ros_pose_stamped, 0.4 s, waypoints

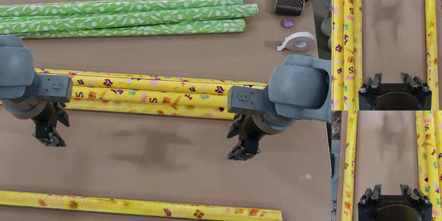R 413 -128 79, 1 25 -97, 100 -2 0, 45. L 422 222 81, 1 -14 -99, -100 2 -1, 45. Camera 94 -9 979, 40 2 -92, 5 -100 0
right_pose: {position: {x: 0.4129, y: -0.1280, z: 0.0786}, orientation: {x: -0.709, y: -0.694, z: -0.090, w: 0.086}}
right_gripper: {position: 0.0448}
left_pose: {position: {x: 0.4217, y: 0.2218, z: 0.0807}, orientation: {x: 0.697, y: -0.714, z: 0.055, w: 0.045}}
left_gripper: {position: 0.0453}

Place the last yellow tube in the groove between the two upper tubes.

right_pose: {position: {x: 0.2856, y: -0.1083, z: 0.0579}, orientation: {x: -0.706, y: -0.698, z: -0.087, w: 0.087}}
right_gripper: {position: 0.0461}
left_pose: {position: {x: 0.2921, y: 0.2432, z: 0.0584}, orientation: {x: 0.697, y: -0.714, z: 0.052, w: 0.049}}
left_gripper: {position: 0.0455}
